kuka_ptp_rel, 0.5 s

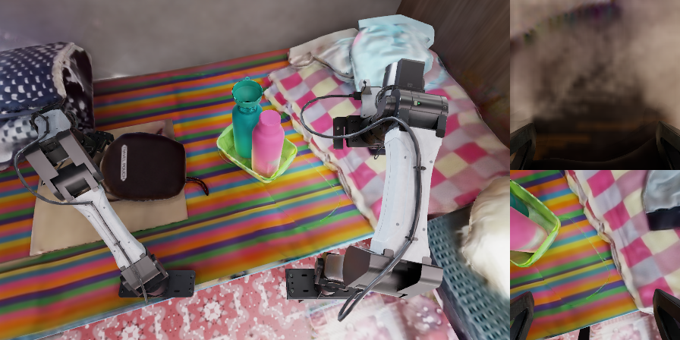R joints -12 78 99 -84 -6 -11, 278 -271 320, 47 1 -88, 1 -100 0, 98. L joints 36 138 115 -67 13 -35, 396 471 30, 13 -19 -97, 93 -31 18, 98. Camera -118 -21 847, 50 -2 -86, 0 -100 2

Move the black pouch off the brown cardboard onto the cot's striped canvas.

L: PTP_REL {A1 -4.74, A2 -12.46, A3 -19.95, A4 8.19, A5 -0.09, A6 -1.57}
